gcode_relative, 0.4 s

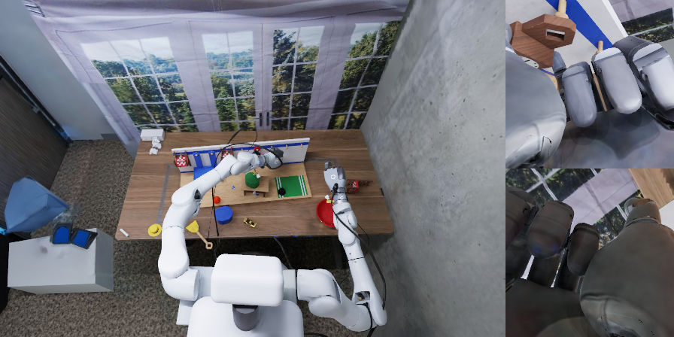R 575 -395 263, 72 -38 -58, -65 -8 -76, 42, tips -59 -132 244, -56 -182 245, -21 -128 155, -1 -126 152, 16 -134 143. L 727 -111 179, 90 10 -42, 13 -99 5, 44, tips -76 147 217, -76 202 217, -33 154 119, -11 157 116, 4 170 108. Camera -157 -15 1381, 55 0 -83, 1 -100 0

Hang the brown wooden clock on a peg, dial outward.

T1 G91 G1 X0.0 Y0.0 Z0.0 A0.0 B0.0 C0.0 S43.6
T2 G91 G1 X10.6 Y1.3 Z-0.1 A0.0 B0.0 C0.0 S0.0
